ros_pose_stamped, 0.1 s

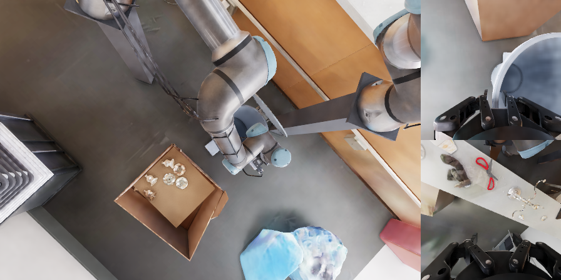R 373 -469 1226, 48 3 -88, -1 100 3, 88. L -214 -265 264, 4 7 -100, 54 84 8, 39. Camera -309 89 1525, 5 -10 -99, 34 -93 11
right_pose: {position: {x: 0.3726, y: -0.4693, z: 1.2261}, orientation: {x: -0.002, y: 0.969, z: 0.014, w: 0.247}}
right_gripper: {position: 0.0876}
left_pose: {position: {x: -0.2136, y: -0.2655, z: 0.2639}, orientation: {x: 0.280, y: 0.959, z: 0.038, w: 0.011}}
left_gripper: {position: 0.0387}

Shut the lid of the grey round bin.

left_pose: {position: {x: -0.2155, y: -0.2691, z: 0.3328}, orientation: {x: 0.280, y: 0.959, z: 0.036, w: 0.011}}
left_gripper: {position: 0.0393}
